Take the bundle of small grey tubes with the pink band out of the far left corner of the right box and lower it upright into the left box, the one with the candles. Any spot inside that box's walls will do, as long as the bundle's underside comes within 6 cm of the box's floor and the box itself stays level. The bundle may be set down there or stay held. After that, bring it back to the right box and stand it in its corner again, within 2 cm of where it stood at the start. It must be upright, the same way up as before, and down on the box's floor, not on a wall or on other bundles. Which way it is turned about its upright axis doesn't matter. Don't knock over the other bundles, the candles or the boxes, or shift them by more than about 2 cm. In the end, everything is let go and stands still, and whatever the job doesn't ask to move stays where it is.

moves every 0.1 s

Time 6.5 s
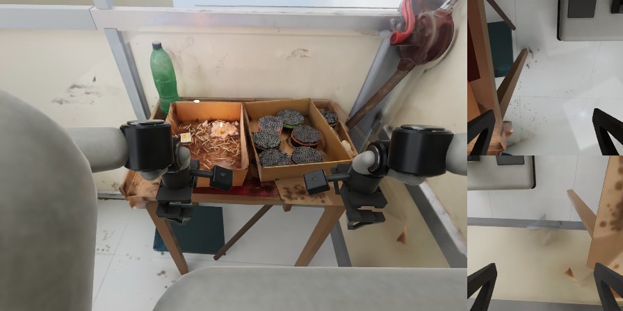C546 R563616319501600496504503600089e615526266 L472614322501600499498499400089e415527272

R502495503500497500500
R504489508501494500500 L499502499
R510483513501491500500 L499502499
R514480516502489500500
R518477522502487499500e497476489
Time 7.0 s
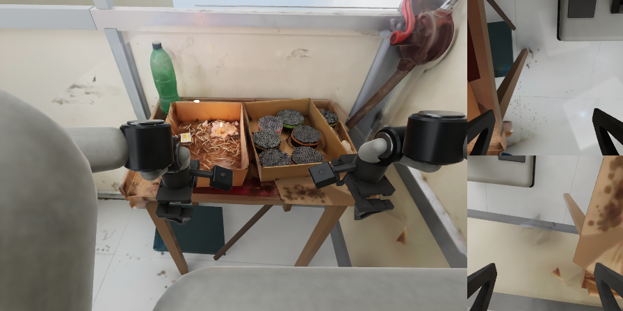C546 R565610323500600497489503599089e615521264 L472614322501600499498499400089e415527272

R520478524502486499500e496478491
R524481531502486500500
R525485534502486500500
R527493532501487499500
R522498527500486500500
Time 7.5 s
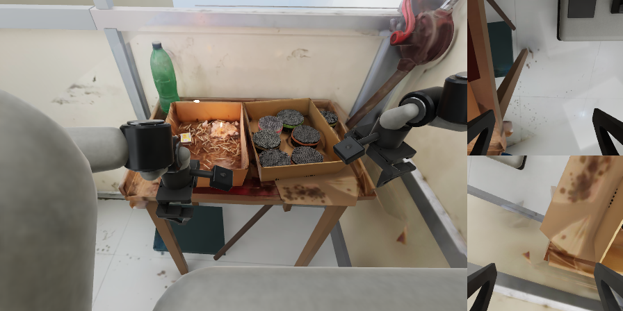C546 R577603338501600500464500593089e614516263 L472614322501600499498499400089e415527272

R516502522500486501500
R514503519500487500500
R510502514500489500500
R508501511500492500500
R504501505500496500500
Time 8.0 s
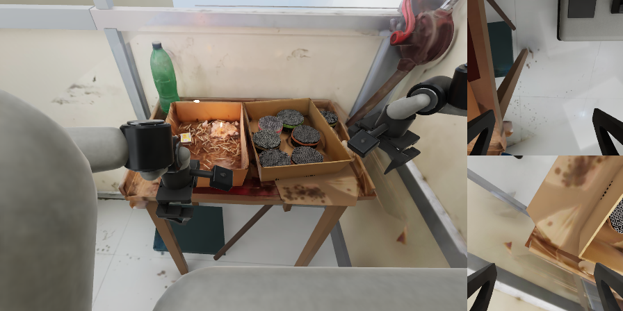C546 R583603346499600500448499586089e614519267 L472614322501600499498499400089e415527272

R502501501
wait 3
B503498506
B507496511
B510494516
B512493518
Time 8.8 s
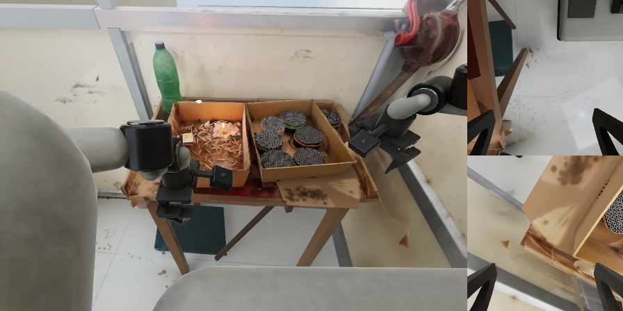C546 R583603347500600500448500585089e614519268 L472614322501600499498499400089e415527272

B513492519
B513492519
B514492519
B514492519
B514492519
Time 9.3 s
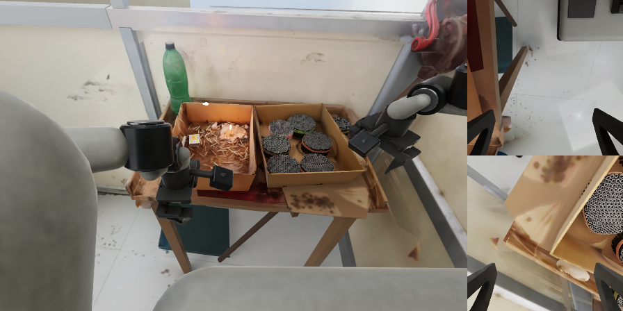C546 R581608347500600500446500584089e613524268 L470618321501600499499499400089e413531270

B513491519
B513491519
B513491519
B513492519
B513492519
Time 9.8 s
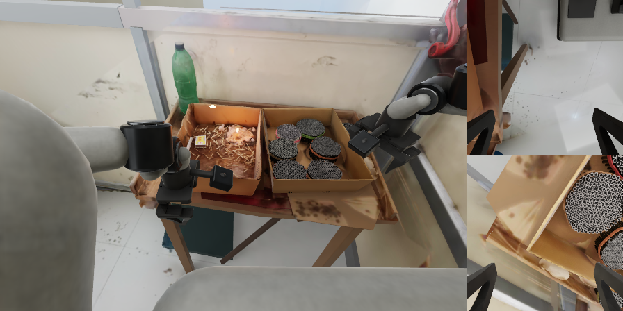C546 R583604347500600500446500584089e615520268 L472614321501600499499499400089e415527270

B513492519
B513492519
B513492519
B513492519
B513491519
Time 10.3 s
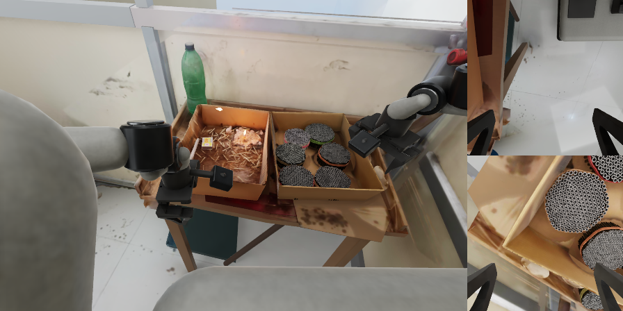C547 R585604347500600500446500584089e618520269 L474615320501600499500499400089e418527268

B513491519
B513491518
B514491518
B514492519
B514492519
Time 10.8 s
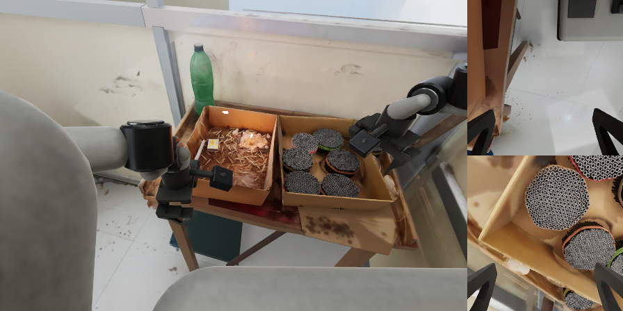C547 R580607348500600500446500584089e612523270 L469618322501600499500499400089e412530270

B513492519
B513492519
B513491519
B513491519
B513491519
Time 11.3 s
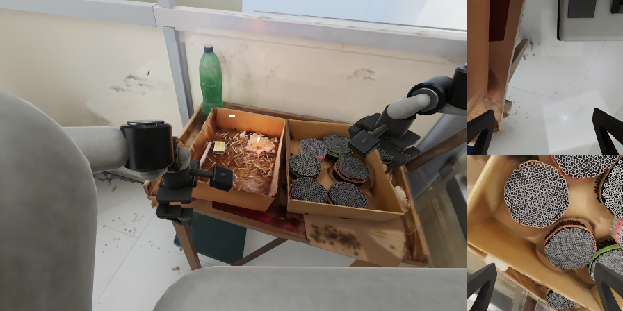C546 R578603348500600500445500583089e612519270 L468613320501600499501499400089e412526268

B513491519
B513492519
B513492519
B513492519
B513491519
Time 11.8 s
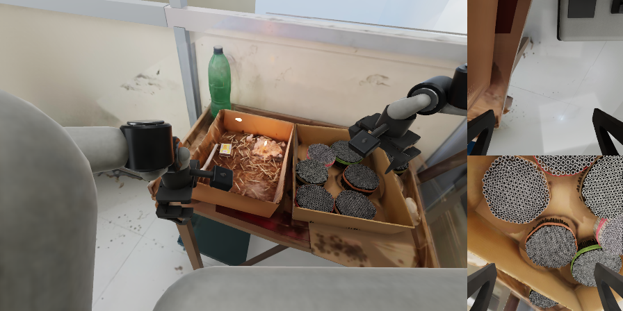C546 R583606348500600500446500584089e615522269 L472617322501600499499499400089e415529271

B513491519
B513491519
B513492519
B513492519
B513492518
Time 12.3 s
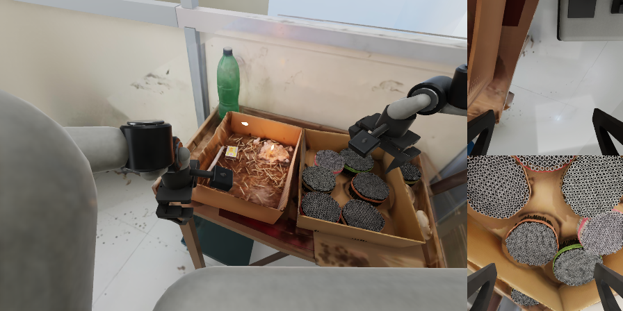C546 R585605346500600500447500585089e616521267 L474616321501600499498499400089e416528271

B513491519
B513491519
B513491519
B513491519
B512491519
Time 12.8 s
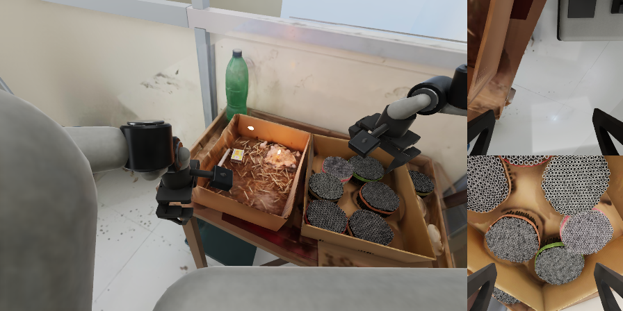C546 R583605346500600500446500584089e615521268 L472616320501600499500499400089e415528268

B512491519
B512492519
B513492519
B513492519
B513491519
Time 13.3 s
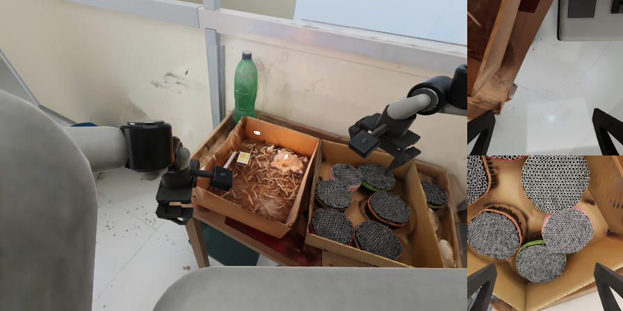C546 R585605351500600500447500585089e616522272 L474616325501600499499499400089e417529274

B513491519
B513491519
B513491518
B513491518
B512491519
